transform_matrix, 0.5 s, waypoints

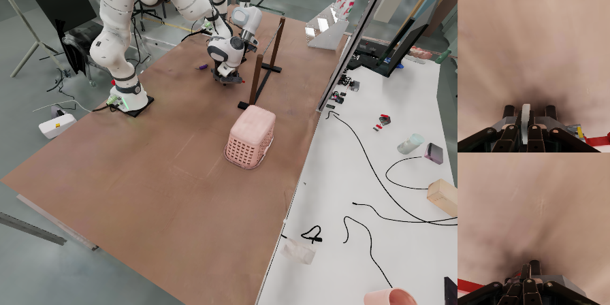R 392 -116 54, -25 32 -91, -85 -53 5, 0. L 360 40 61, -15 -51 -85, 96 -27 0, 8. Camera 861 -1149 871, -22 54 -81, 89 44 6
right matrix: 0.467 -0.847 -0.254 0.392 -0.785 -0.529 0.322 -0.116 -0.408 0.049 -0.912 0.054; gripper: 0.000
left matrix: 0.228 0.963 -0.146 0.360 0.817 -0.270 -0.509 0.040 -0.530 -0.003 -0.848 0.061; gripper: 0.008

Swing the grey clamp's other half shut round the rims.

right matrix: 0.515 -0.822 -0.244 0.387 -0.773 -0.568 0.281 -0.136 -0.370 0.044 -0.928 0.055
left matrix: 0.228 0.963 -0.145 0.359 0.817 -0.271 -0.510 0.039 -0.530 -0.002 -0.848 0.061; gripper: 0.000
